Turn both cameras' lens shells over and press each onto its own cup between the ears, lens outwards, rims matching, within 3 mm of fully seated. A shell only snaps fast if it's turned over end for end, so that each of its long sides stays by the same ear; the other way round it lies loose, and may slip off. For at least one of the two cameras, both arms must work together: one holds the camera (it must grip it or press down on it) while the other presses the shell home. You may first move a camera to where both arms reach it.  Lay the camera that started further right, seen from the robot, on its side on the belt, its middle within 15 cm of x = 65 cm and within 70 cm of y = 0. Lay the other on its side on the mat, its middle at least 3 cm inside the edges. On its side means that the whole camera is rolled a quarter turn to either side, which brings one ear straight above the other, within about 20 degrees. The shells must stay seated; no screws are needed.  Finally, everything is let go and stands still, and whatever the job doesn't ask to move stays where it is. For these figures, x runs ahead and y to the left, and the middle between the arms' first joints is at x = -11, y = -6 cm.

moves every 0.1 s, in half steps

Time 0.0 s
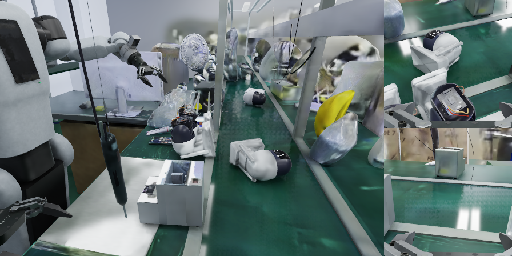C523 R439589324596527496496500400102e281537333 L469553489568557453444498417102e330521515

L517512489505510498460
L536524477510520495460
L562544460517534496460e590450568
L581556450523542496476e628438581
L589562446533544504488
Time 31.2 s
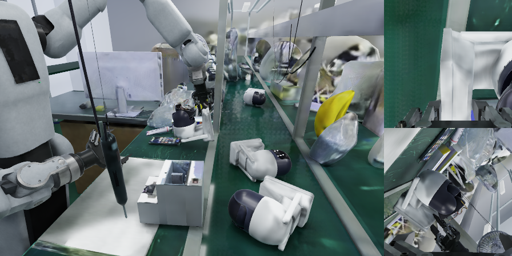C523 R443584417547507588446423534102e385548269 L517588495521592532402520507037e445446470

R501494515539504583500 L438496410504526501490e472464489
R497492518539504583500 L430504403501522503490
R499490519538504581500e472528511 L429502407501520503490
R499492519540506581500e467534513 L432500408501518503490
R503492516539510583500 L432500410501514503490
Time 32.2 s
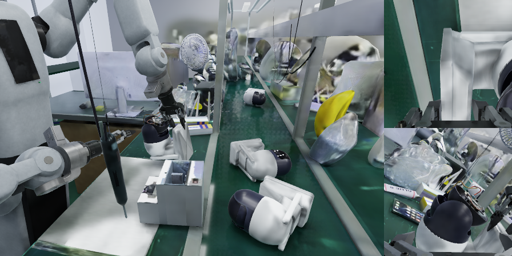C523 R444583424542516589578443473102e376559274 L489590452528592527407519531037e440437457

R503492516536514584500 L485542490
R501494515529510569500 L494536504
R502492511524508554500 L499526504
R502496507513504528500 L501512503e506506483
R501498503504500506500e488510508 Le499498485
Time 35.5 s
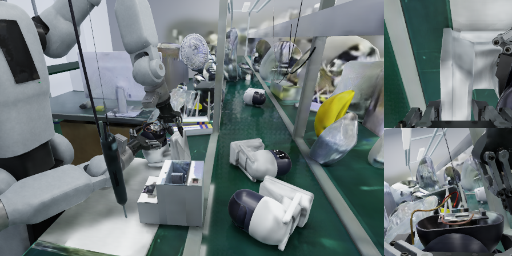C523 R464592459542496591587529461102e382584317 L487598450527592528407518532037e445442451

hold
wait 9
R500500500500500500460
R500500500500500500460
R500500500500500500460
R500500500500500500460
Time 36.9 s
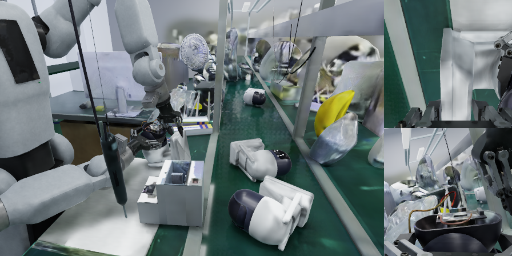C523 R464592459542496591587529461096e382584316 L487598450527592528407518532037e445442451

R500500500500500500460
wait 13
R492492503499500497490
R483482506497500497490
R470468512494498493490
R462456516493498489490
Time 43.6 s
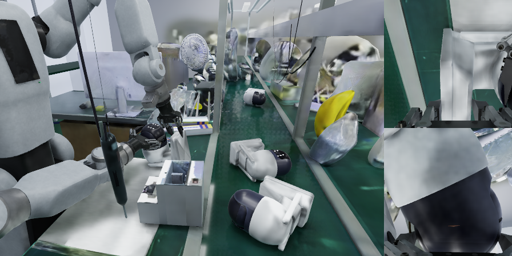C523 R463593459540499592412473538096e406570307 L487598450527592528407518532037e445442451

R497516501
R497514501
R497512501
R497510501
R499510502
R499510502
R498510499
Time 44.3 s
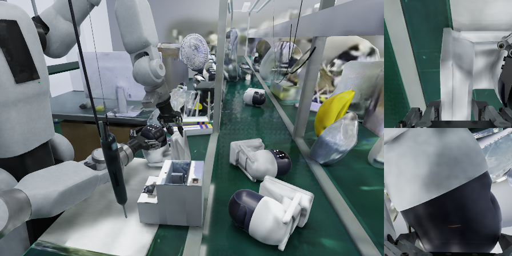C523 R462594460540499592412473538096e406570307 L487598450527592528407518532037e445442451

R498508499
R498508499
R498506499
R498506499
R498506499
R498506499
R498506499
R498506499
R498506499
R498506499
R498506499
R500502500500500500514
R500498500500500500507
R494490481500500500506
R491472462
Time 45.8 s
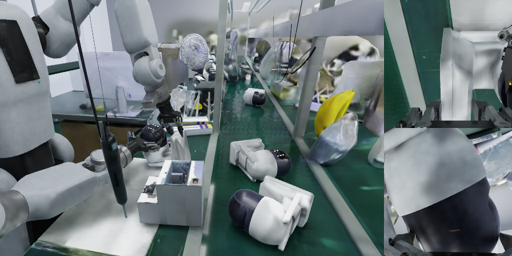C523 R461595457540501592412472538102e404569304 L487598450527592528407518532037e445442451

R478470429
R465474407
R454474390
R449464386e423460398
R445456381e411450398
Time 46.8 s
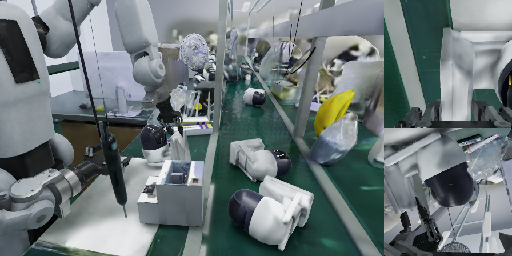C523 R442588411540501592412472539102e378549267 L487598450527592528407518532037e445442451

R501480503e489506502
R504482501
R504482501
R504482501
R504486501
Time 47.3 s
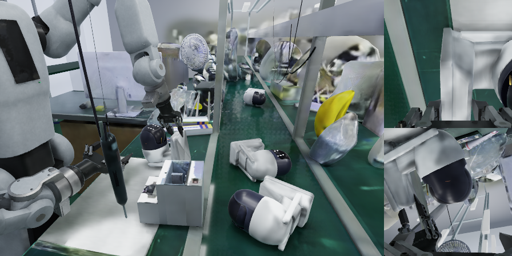C523 R442586412540500592412472538102e376549267 L487598450527592528407518532037e445442451

R502492501
R502494501
hold
hold
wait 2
L502502501500500500520
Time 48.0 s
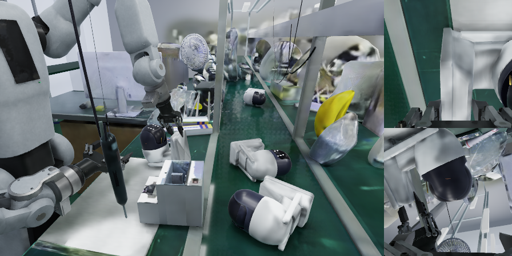C523 R442585412540500592412473538102e376549267 L487598450527592528407518532037e445442451

L500504500500502500520
L501512496498502499517
L496518494497500501505
L493528491494500504500
L497532486494500504500e517520494
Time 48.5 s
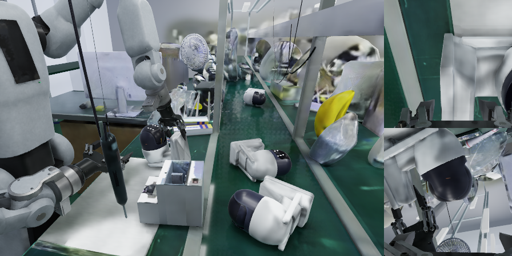C523 R442585412540500592412473538102e376549267 L488602449527593525407519532056e448445451

L498528489495500502500e516518491
L497522492
L494512498
L496504499
hold
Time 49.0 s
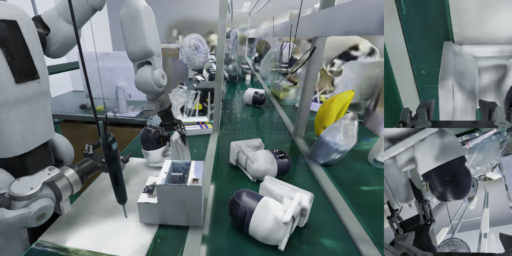C523 R442585412540500592412473538102e376549267 L488606447527593523407519532056e450447450

L496500499
L494500500
L494500500
L496500499
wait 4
L498500499500500500460
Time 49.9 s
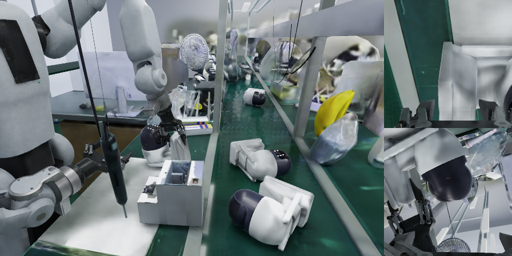C523 R442585412540500592412473538102e376549267 L488606447527594523407519532056e450447450

L500500500500500500460
L500500500500500500460
L503500499498500499460
L503500499498500499460
L503500499500500500460
L503484499
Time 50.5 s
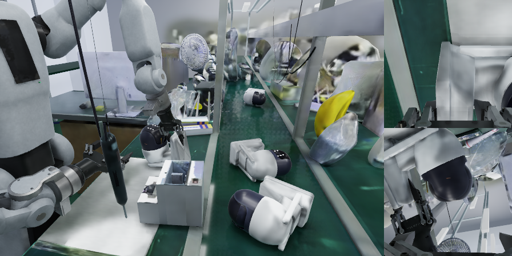C523 R442585412540500592412473538102e376549267 L487605447526594523407518532043e449446452

L503470499
L496448500485496501490
L485436501470492506490
L477456509455484506490
L476486502443482508490
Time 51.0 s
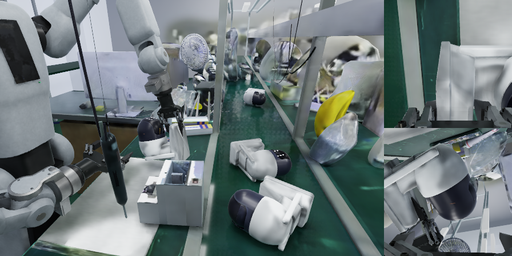C523 R442585412540499592412473538102e376549267 L486595445523597498405523521043e437439471

L466504504441480510490e442536675
L470504499439480509490e436556668
L471508498437480508490
L475512499438480506490
L478516502440480507490
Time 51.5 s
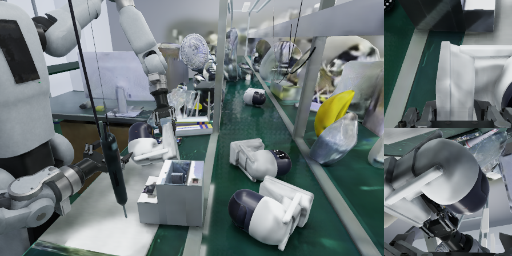C523 R442585412540499592412473538102e376549267 L479596443520586453402520495043e423452507

L477518498440480507490
L478524500440480505490e449620590
L477528500438480504490e443640583
L478534500440480505490
L480536501443480504490
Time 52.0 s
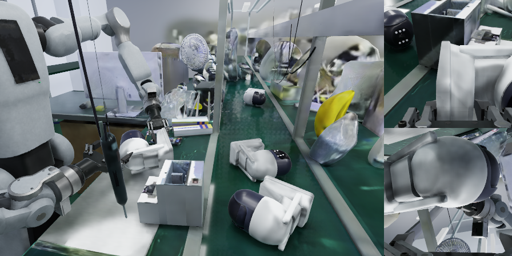C523 R442585412540499592412473538102e376549267 L472602441528549417404505471043e410485529

L488548504458486503490
L497556503474490501490
L511544504488494498490
L510532502
L511518500
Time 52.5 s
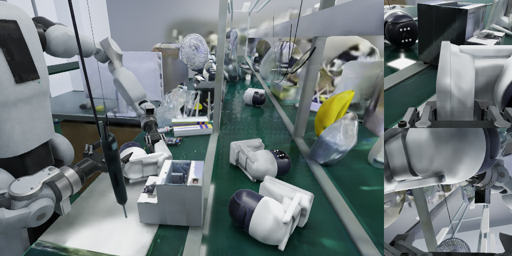C523 R442585412540499592412473538102e376549267 L469615441533531411407497464043e394517533

L507512498
L503504497e482522497
Le485514499
L501496496
L501496496
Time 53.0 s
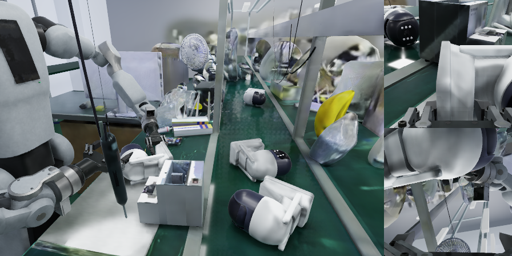C523 R442585412540499592412473538102e376549267 L470616441534531411407497464043e392521532

L501496496
L499496497
L501496498
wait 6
L497500501500500500517
L497500503500500500517
L490492526500500500514
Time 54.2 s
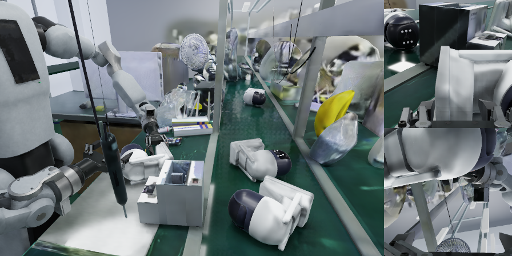C523 R442585412540499592412473538102e376549267 L470615441534529410407497464056e392519532

L479488554502500501505
L473490565e514442508
L474492563e520444503
L477482555499500502500
L481472550496500499500
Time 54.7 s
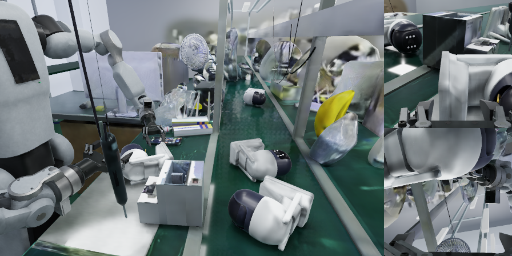C523 R442585412540499592412473538102e376549267 L465608454534527410407496464058e393508534

L485452546489498496500e418516507
L487436546485498494500
L491438540486498492500
L494446532488498493500e424536492
L493476519494498498500e443532493
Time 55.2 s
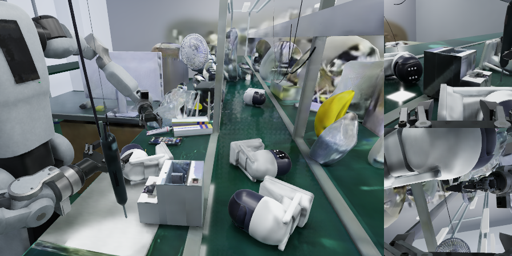C523 R442585412540499592412473538102e376549267 L461593461535514407407497464058e376512534

L502498511
L503504503
L499506502
L499508504
L499508504
L499506502
L497504501
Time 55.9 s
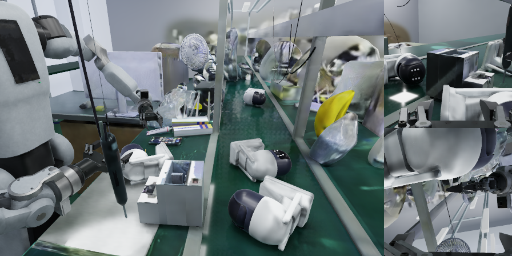C523 R442585412540499592412473538102e376549267 L462592463536513408407497463058e373514534

hold
hold
hold
hold
hold
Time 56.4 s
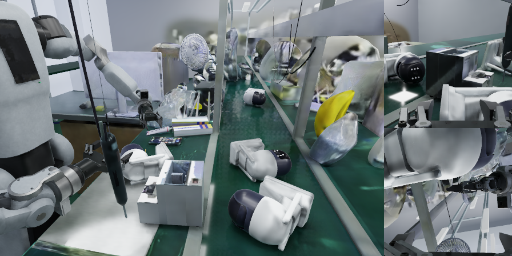C523 R442585412540499592412473538102e376549267 L461593463536513408407497463058e373514534

hold
hold
hold
hold
hold
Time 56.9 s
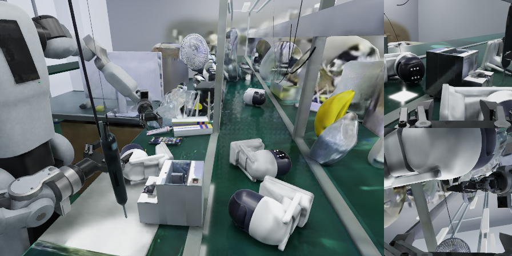C523 R442585412540499592412473538102e376549267 L461593463536513408407497463058e373514534

hold
hold
hold
hold
hold
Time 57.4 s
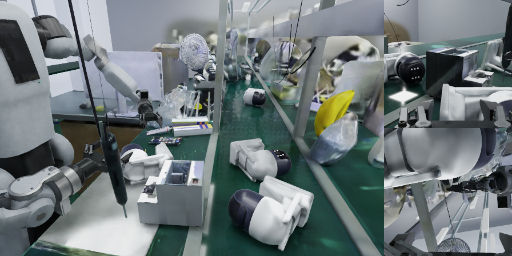C523 R442585412540499592412473538102e376549267 L461593463536513408407497463058e373514534

done
